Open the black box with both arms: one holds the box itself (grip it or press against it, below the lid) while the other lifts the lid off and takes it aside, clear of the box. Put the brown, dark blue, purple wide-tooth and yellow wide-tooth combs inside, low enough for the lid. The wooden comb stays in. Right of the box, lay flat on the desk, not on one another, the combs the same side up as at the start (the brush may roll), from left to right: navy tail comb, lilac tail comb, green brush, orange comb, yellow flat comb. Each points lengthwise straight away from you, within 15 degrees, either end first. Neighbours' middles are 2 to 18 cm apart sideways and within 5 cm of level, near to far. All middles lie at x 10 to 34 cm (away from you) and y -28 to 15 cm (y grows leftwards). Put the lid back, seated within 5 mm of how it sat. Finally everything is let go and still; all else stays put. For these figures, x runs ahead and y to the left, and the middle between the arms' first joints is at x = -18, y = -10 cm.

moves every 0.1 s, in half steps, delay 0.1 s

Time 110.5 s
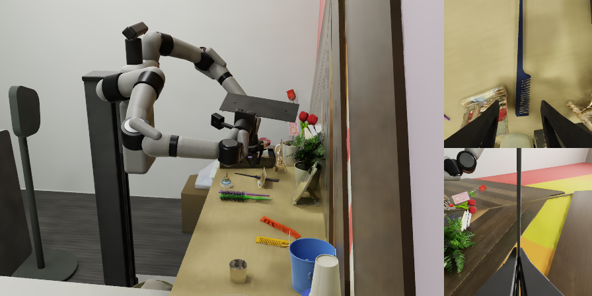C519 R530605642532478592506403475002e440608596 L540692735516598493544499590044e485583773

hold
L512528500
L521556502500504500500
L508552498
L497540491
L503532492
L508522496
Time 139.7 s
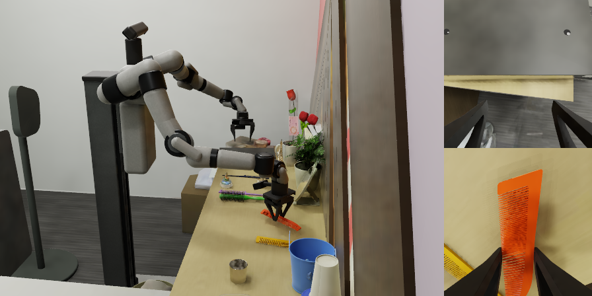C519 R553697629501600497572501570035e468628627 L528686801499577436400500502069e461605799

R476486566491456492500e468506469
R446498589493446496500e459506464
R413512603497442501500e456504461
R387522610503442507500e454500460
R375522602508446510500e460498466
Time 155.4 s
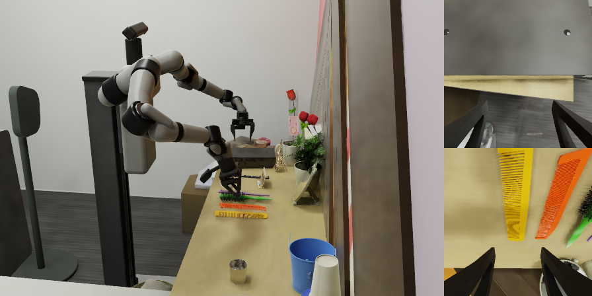C519 R519683649535594496511500599050e443597598 L528686801499577436400500502069e461605799

done
